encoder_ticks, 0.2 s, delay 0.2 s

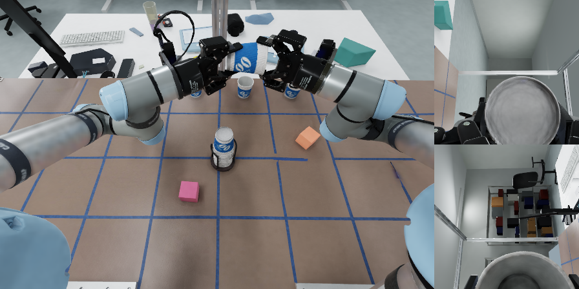R joints 80 -66 103 -219 -20 92, 639 -93 426, 50 87 0, -1 0 -100, 80. L joints -97 -116 -99 36 37 -90, 625 -46 426, 51 -86 0, 0 0 100, 62. Camera 201 0 734, 49 0 -87, 1 -100 0
2957,1296,3216,-448,1819,3096,80,948,731,918,2454,2467,1022,62

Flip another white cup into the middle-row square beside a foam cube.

2957,1296,3216,-450,1819,3096,79,948,732,918,2454,2467,1022,88
